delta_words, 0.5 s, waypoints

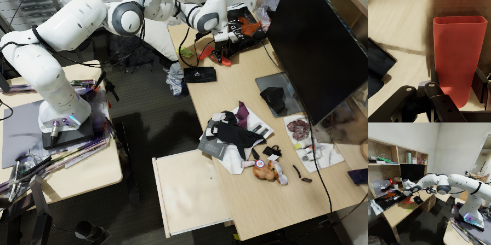R 210 1001 905, 20 97 -17, 66 -1 75, 40. Camera 1024, 0 89 45, 100 0 0

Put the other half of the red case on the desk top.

R left 2 near 2 tipaway 0 close 40
